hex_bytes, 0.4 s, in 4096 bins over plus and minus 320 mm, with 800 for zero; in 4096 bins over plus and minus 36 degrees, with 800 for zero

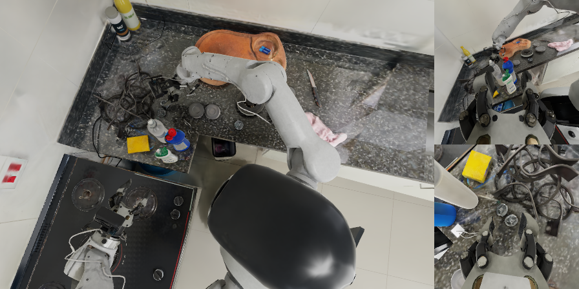R -244 915 398, -66 67 -33, -47 -3 88, 54. L -238 676 7, 47 7 88, 85 24 -48, 54. Camera 1010, 0 98 20, 100 0 0

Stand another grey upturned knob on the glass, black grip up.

75384185D7D06976A58BD8008008008008008008B2
